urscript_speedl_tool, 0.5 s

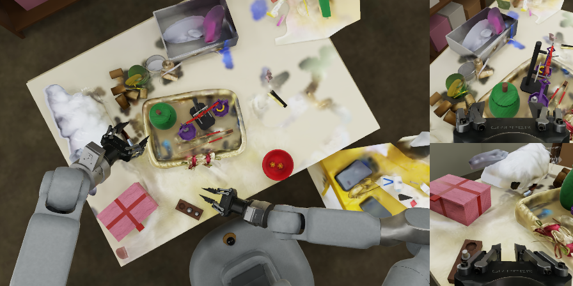R -40 1183 -91, -81 53 26, 31 0 95, 20. L -220 1010 99, 36 76 53, 83 0 -56, 69. Camera 1263, 0 100 6, 100 0 0

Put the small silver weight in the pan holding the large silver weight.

speedl(in_tool([-0.046, -0.078, -0.023, 0.14, 0.00, -0.10]), a=5) # right
rq_move(205) # right
speedl(in_tool([0.000, 0.000, 0.000, 0.00, 0.00, 0.00]), a=5) # left
rq_move(78) # left
